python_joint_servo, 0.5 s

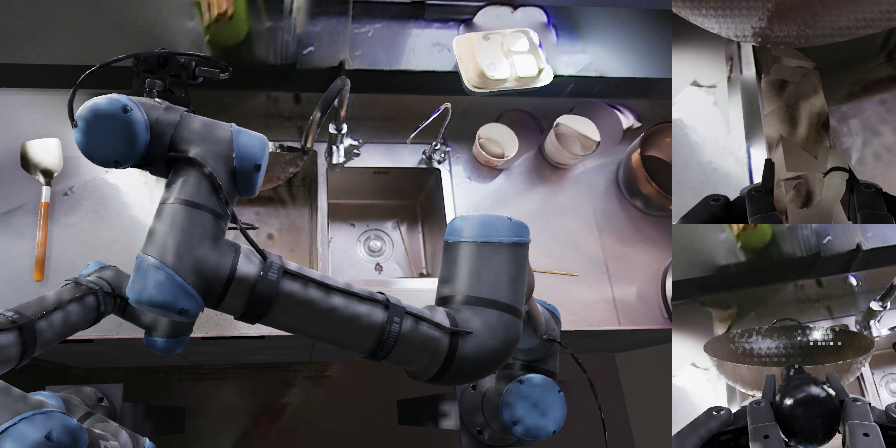R joints -14 -122 -35 -109 56 82, 447 159 677, 55 -9 -83, -16 -99 0, 36. L joints -117 -96 -141 -1 117 -5, 409 224 321, 62 18 -76, -14 -93 -34, 40. Camera 0 0 1396, 36 -9 -93, -4 -100 8
right.servo_j([-0.250, -2.136, -0.609, -1.903, 0.982, 1.440])
right.gripper.move(0.036)
left.servo_j([-2.051, -1.682, -2.459, -0.026, 2.035, -0.093])
left.gripper.move(0.040)

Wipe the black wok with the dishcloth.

right.gripper.move(0.000)
left.servo_j([-2.032, -1.743, -2.479, 0.102, 2.130, 0.025])
left.gripper.move(0.002)
